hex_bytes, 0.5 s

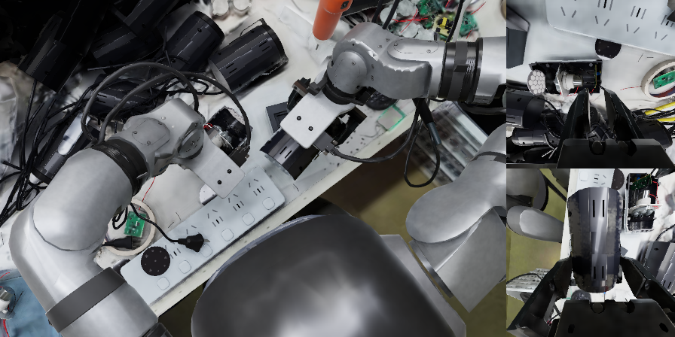R 87 654 170, -23 94 -25, -74 0 67, 68. L -92 692 132, 0 100 -1, -66 -1 -75, 21. Camera 761, 0 99 16, 100 0 0

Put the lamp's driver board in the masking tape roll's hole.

800800800800800800A857F7803857800800800BD7
